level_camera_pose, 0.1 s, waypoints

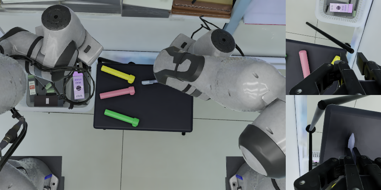R 80 1380 325, -31 95 -6, 12 -3 -99, 8. L -196 1308 374, 6 100 0, -13 0 99, 25. Camera 1145, -1 98 19, 100 1 0
R520845331469595494512497401008 L451827343506600500487500599025

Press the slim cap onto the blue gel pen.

R520846333471595496512499401000 L442826343509600501488500599024
